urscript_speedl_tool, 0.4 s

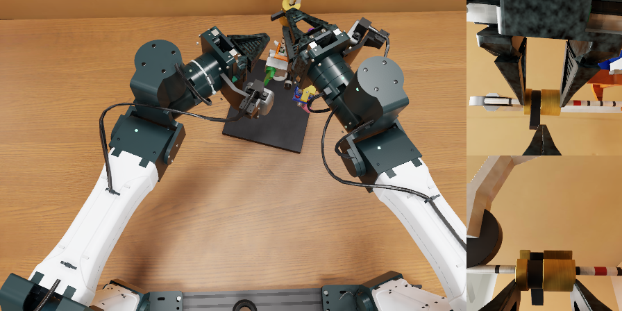R 92 515 391, -52 -3 86, -2 100 3, 37. L 45 514 360, 79 2 61, 0 100 -3, 0. Camera 928, 0 95 32, 100 0 0

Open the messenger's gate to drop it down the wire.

speedl(in_tool([0.000, 0.000, 0.000, 0.00, 0.00, 0.00]), a=5) # right
rq_move(255) # right
speedl(in_tool([0.003, -0.003, 0.026, 0.00, 0.00, 0.00]), a=5) # left
rq_move(255) # left
